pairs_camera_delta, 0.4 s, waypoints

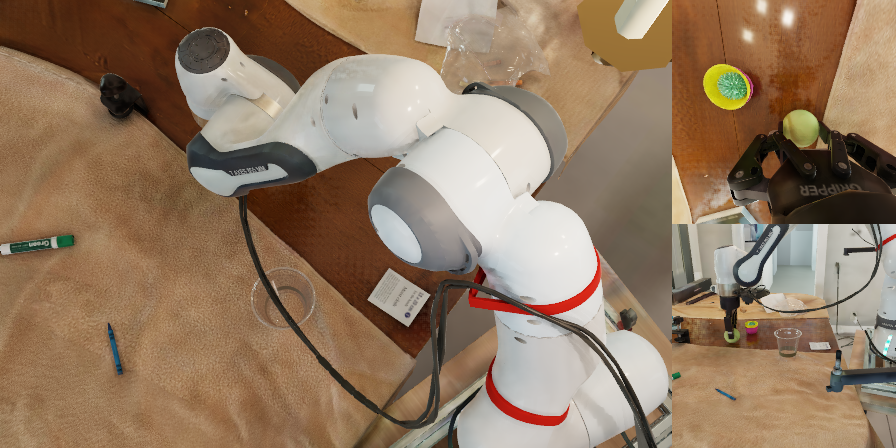R -166 -123 1448, 1 29 96, -59 78 -23, 63. Camera 1393, 0 -28 -96

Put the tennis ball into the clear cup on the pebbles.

position x=+18 y=+16 z=-50 rotation rx=+0.2 ry=+0.0 rz=-0.1 grip=-40
